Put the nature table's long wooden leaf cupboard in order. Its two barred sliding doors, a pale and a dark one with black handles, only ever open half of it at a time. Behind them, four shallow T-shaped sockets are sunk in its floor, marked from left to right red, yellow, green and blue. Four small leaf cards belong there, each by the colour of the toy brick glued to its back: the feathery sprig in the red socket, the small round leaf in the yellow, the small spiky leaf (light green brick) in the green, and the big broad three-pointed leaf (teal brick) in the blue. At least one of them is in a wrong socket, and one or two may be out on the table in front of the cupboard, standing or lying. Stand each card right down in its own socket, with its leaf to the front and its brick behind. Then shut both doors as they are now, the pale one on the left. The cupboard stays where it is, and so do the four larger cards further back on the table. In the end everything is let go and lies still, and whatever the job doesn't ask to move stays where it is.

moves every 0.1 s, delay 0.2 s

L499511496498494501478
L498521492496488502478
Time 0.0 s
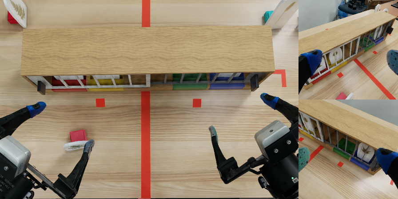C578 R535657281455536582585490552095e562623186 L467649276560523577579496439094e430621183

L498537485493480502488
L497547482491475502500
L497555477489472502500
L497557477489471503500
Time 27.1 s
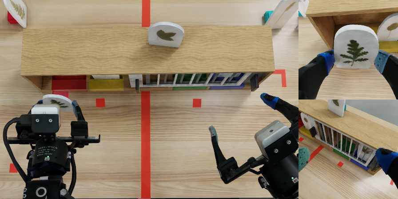C578 R535657281455536582585490552095e562623186 L454684292495549587599510500055e442638199

L501506531
L501503531
L501502527
L502502523
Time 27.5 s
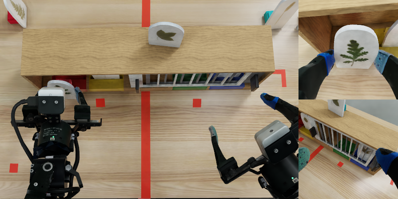C578 R535657281455536582585490552095e562623186 L454688301494550587599511500055e444641207

L502502513
L502501504
L501501499
L502501499
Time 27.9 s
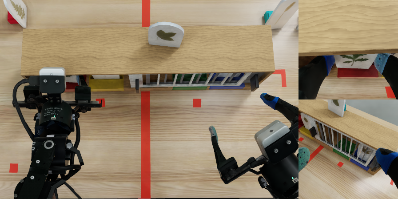C578 R535657281455536582585490552095e562623186 L454689308494549587599511500055e445643214

hold
L502501499
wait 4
L501502501499499499490
L502504503499498499490
L502506503
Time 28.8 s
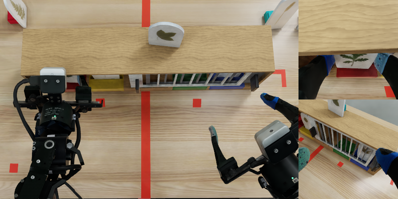C578 R535657281455536582585490552095e562623186 L454689308495550587599510500055e445643214

L501505504
L502503503
L504501503
L506501501
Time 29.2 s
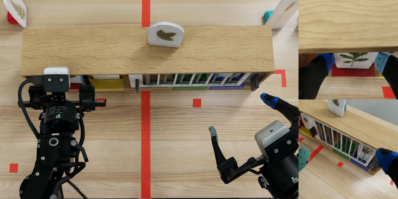C578 R535657281455536582585490552095e562623186 L456691309494551586600509501055e447643215

L506501501
L506501502
L506501503
L504503502502501498490
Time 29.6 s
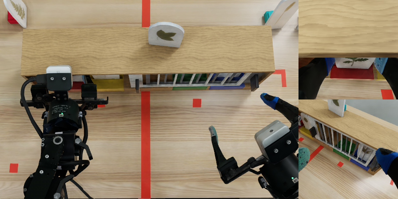C578 R535657281455536582585490552095e562623186 L456691310492550586599510503055e448643216

L503505500505501496490e496499502
L501506498505501494490e496499501
L501506497505502495490
L500504497505501494490
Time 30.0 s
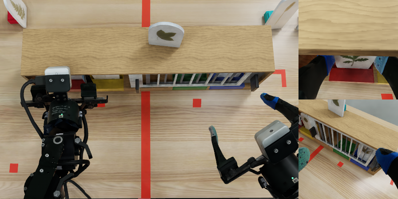C578 R535657281455536582585490552095e562623186 L456692310493546588600507504055e448643217

L499504497506501494490
L500503497503501497490
L500502498
L500501498
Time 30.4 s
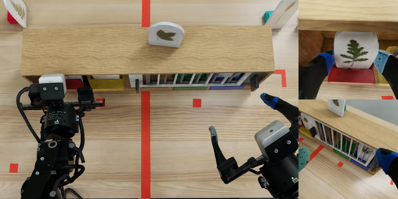C578 R535657281455536582585490552095e562623186 L455692310497539592600500503055e447643217

L500502498
L501502498
L501501499
L501501499
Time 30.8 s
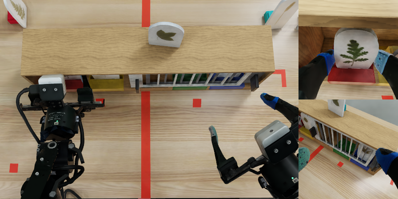C578 R535657281455536582585490552095e562623186 L455693310497539592600499503055e447643217

L500502498
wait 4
R500500500500500500471 L500500500500500500515
R500500500500500500471 L501500500500500500515
R500500500500500500483 L500500500500499500511
L498498502
L498498502
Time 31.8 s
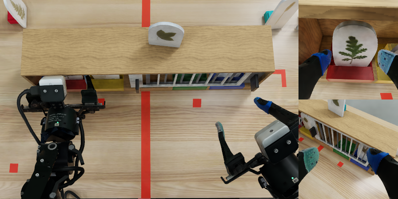C578 R535657281455536582585490552068e562623186 L456693309498540592600499503069e447643216

L498498502
hold
R507510505497506500500 L497499496
R514520509494512500500 L496499491
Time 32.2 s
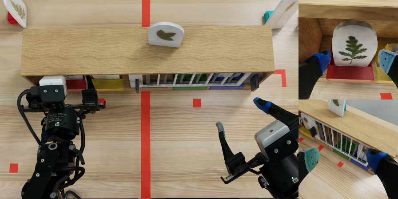C578 R535657281455536582585490552067e562623186 L456693309498540592600499503069e447643216

R523534516489520501500 L498498482
R528543521486525502500 L498497476
R530546523486526502500 L507496475497501500500
R529545523487526502500 L514494477494501500500
